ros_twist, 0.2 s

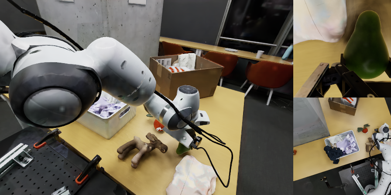R 709 -368 43, 20 -13 -97, 25 96 -8, 62. Camera 168 -435 621, 72 44 -54, 55 -83 6

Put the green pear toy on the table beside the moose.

twist: {linear: {x: 0.000, y: -0.002, z: 0.000}, angular: {x: 0.00, y: 0.00, z: 0.00}}
gripper: {position: 0.022}
